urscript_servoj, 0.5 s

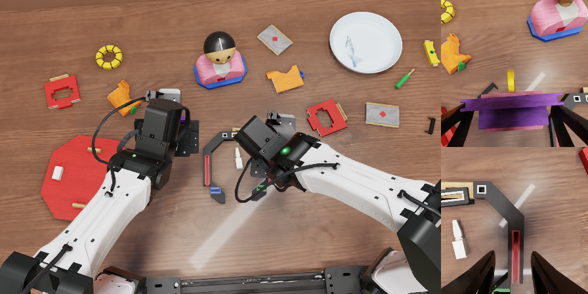R joints 43 95 55 -39 14 50, 270 -63 52, 35 -5 -94, -15 -99 0, 38. L joints -21 79 41 -13 -11 -11, 342 153 104, 64 -6 -76, -10 -99 -1, 80. Camera 30 52 850, 33 0 -94, -6 -100 -2
servoj([0.7428, 1.6663, 0.9597, -0.6724, 0.2423, 0.8747]) # right
rq_move(152) # right
servoj([-0.3679, 1.3850, 0.7197, -0.2242, -0.1989, -0.1969]) # left
rq_move(37) # left

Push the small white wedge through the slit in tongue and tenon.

servoj([0.7270, 1.6968, 0.9422, -0.6241, 0.2324, 0.8518]) # right
rq_move(149) # right
rq_move(145) # left
